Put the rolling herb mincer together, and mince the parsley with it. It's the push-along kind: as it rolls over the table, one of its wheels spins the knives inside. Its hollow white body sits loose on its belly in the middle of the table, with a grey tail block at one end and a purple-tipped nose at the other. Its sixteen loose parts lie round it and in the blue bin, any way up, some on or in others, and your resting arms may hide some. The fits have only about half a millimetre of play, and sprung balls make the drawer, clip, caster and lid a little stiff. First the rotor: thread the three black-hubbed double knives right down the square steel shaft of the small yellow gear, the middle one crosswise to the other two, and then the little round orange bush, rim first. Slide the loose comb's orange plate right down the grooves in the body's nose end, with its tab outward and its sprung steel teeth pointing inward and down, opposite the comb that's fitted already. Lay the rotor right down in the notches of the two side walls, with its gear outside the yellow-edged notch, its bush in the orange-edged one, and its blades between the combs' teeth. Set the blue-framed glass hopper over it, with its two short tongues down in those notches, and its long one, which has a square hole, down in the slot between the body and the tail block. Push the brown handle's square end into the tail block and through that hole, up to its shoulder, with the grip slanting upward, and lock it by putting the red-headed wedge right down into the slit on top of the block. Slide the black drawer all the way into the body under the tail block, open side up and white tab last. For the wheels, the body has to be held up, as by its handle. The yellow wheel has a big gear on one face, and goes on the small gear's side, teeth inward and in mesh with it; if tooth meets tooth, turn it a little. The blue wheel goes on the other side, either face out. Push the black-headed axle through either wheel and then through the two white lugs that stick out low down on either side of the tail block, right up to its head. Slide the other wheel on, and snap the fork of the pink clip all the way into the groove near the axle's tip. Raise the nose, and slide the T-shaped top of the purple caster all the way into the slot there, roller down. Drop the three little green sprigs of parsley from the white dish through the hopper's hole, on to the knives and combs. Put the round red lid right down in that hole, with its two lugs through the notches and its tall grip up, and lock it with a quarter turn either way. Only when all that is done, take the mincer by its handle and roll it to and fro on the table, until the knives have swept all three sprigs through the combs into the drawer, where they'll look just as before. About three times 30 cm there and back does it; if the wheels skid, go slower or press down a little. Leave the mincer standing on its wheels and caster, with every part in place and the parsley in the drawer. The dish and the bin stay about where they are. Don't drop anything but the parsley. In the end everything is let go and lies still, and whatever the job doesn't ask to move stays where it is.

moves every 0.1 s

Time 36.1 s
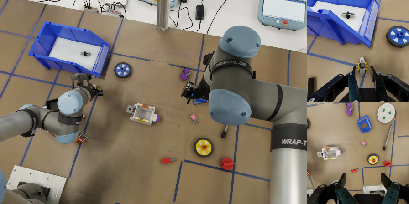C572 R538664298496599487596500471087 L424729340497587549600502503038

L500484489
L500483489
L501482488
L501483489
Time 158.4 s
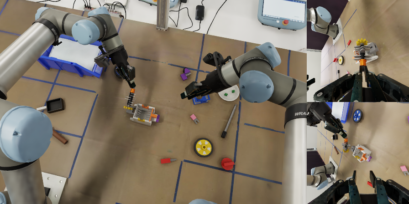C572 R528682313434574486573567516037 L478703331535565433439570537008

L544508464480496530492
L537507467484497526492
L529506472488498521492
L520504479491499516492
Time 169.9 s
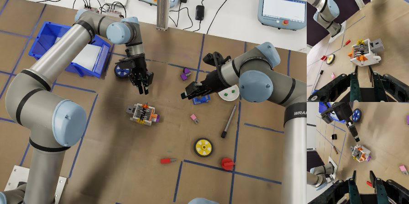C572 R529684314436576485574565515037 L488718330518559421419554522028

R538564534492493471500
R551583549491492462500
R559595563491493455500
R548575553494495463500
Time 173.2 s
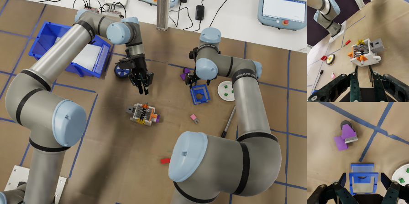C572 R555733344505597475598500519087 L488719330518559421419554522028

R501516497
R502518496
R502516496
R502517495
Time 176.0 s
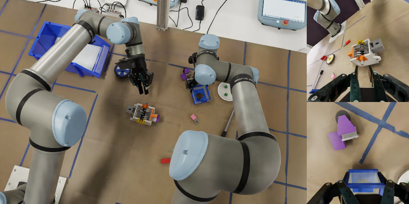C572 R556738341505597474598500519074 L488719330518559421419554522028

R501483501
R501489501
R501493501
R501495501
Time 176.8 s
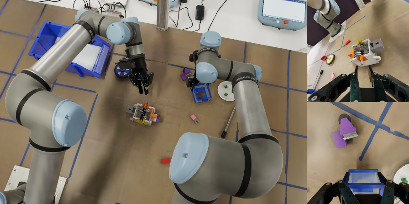C572 R556735342505597475598500519074 L488719330518559421419554522028

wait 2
R499500500501501500490
R493499503503502502490
R485496506507504504490
R475491509512506506490
R465485512518508509490
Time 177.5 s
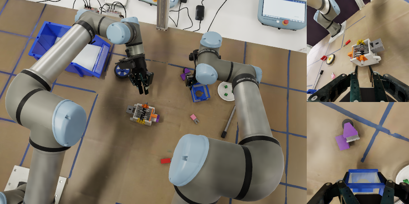C572 R553734343502598480599502516074 L488719330518559421419554522028

R454478515523510512490
R444469516527511515490
R435460516531511518490
R428450513533511521490
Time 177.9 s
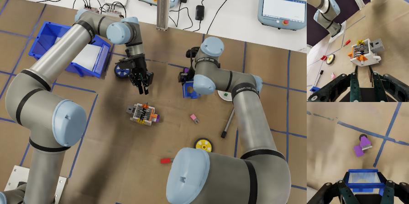C572 R541727347489599502599510508074 L488719330518559421419554522028

R422439508535509524490
R417429500536507526490
R414420489536505528490
R412413477536502529490
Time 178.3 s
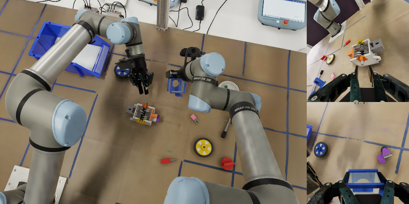C572 R522711349471590532596529507074 L488719330518559421419554522028

R412409465535499529490
R433429468526498522490
R435429459525495521490
R437431450523493520490
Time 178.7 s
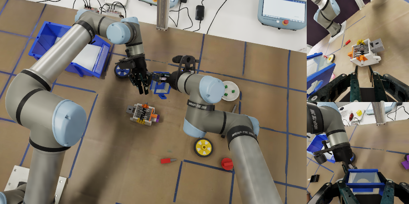C572 R504692341453571553588545517074 L488719330518559421419554522028

R435429440523492521490
R436430433523490520490
R440436430521490518490
R448445433518490516490
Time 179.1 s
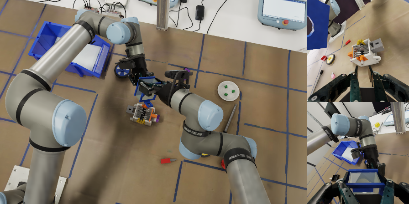C572 R490675327439551561578554533074 L488719330518559421419554522028

R458457441514491512490
R469470455510493509490
R480481470506495506490
R488490482503497503490
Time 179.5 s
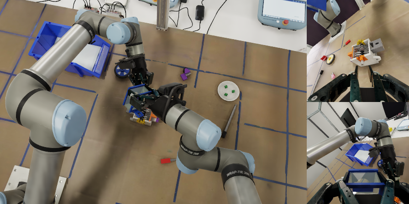C572 R482666315431540561571556543074 L488719330518559421419554522028

R493495490
R496498494
R497500497
R498501498
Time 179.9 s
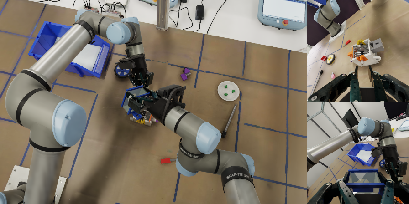C572 R481665314431538561570556544074 L488719330518559421419554522028

R498501499
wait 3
L500499499500500499500
L499495498500501495500
L497491496500503489500
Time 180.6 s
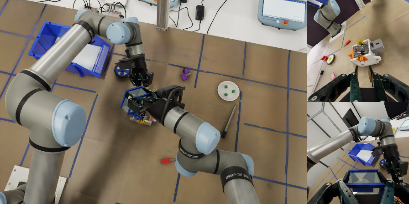C572 R480665313430538561570557544074 L488718330518559421420555523028

L494485494500505483500
L492480492500506476500
L490475490500507471500
L489471488501508466500
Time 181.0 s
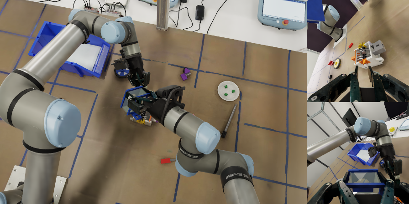C572 R480665313430539561570557544074 L486714328525555420432569526028

L489468487503508463500
L488466486504508461500
L488466486506507460500
L489468487507506461500
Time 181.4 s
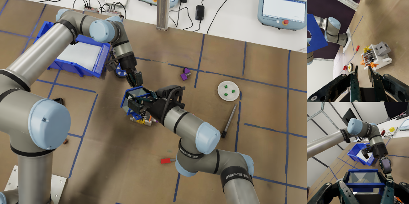C572 R480665313430539561570557544074 L484706325536548420459585532028

L490470488507504464500
L491474490507503468500
L492478492506502474500
L494484494505501480500
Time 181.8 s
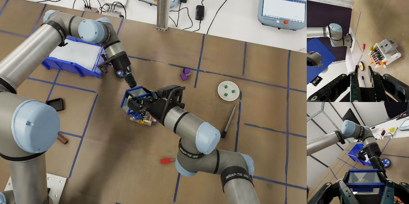C572 R480665313430539561570557544074 L481699322546541421485591538028

L496490496503501487500
L498494498502501493500
L499497499501500496500
hold
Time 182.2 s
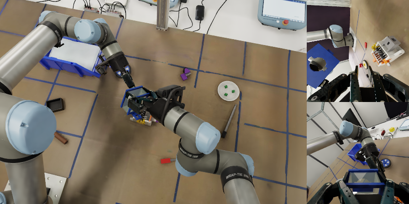C572 R480665313430539561570557544074 L481697321548539422493591541028

hold
hold
L499500500
L498499498500502498500
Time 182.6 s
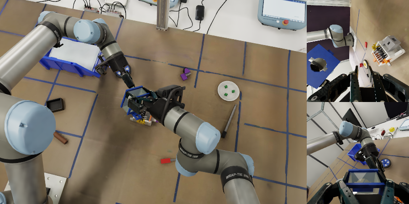C572 R480665313430539561570557544074 L481697321549538422494591541028

L497496497501503494500
L496493494501505490500
L494489492501507486500
L493486490502508482500
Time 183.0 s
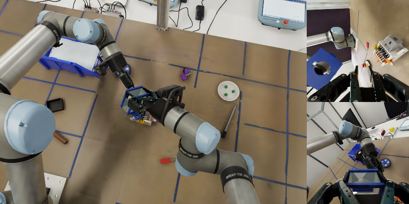C572 R480665313430539561570557544074 L480695320549536420502591542028

L492484489502509478500
L491481488502509474500
L490479488502509472500
L490476488502508470500
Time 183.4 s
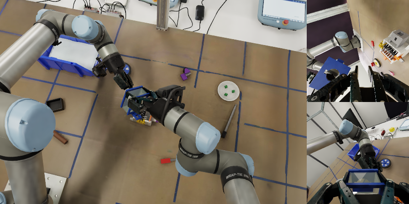C572 R480665313430539561570557544074 L478691317549527417523587543028

L490475489503507468500
L491473489503506468500
L491473491503505468500
L492473492503504469500
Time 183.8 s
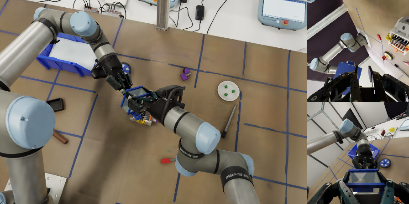C572 R480665313430539561570557544074 L475684314550516415548577543028

L493475493503502471500
L494477495503501474500
L495480496502501478500
L496483497502500482500
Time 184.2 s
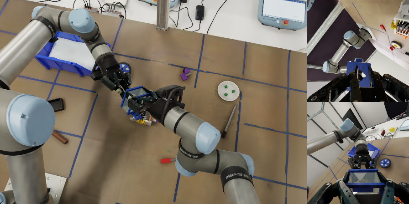C572 R480665313430539561570557544074 L474678313552507415564563544028

L497488498501500487500
L498493499501500491500
L499496500500500495500
hold
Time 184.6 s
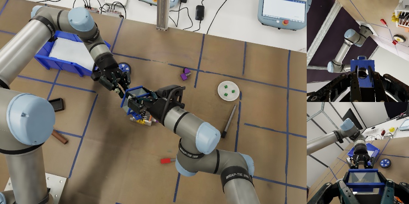C572 R480665313430539561570557544074 L473676312552503415570556545028

hold
hold
hold
hold
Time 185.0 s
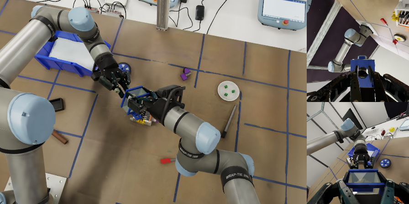C572 R480665313430539561570557544074 L473676312552502415570556544028

hold
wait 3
L501500497500500500540
L503500494500500500540
L504500492501500500540
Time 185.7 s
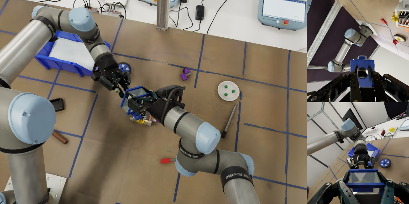C572 R480665313430539561570557544074 L473676312552502415570556544033

L506499490501500500540
L506499489501500500540
L506499489501500500534
L506499489500500500520
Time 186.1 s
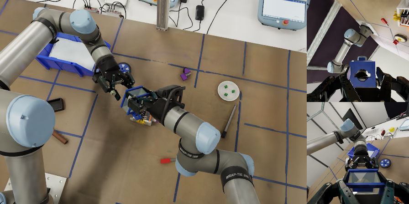C572 R480665313430539561570557544074 L474676310552503415570556544071

L506499489500500500519
L506499489500500500513
L506499490
L506499491
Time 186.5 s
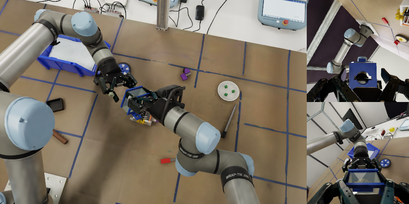C572 R480665313430539561570557544074 L476676307552503415570556544087

L504498493
L504498494
L504498494
L504499494
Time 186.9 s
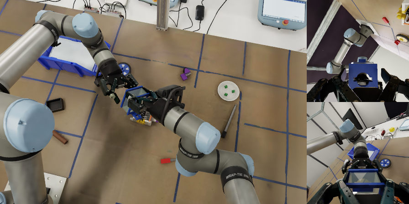C572 R480665313430539561570557544074 L477676306552503415570556544087

L503499494
L503499494
L503499495
L503499495
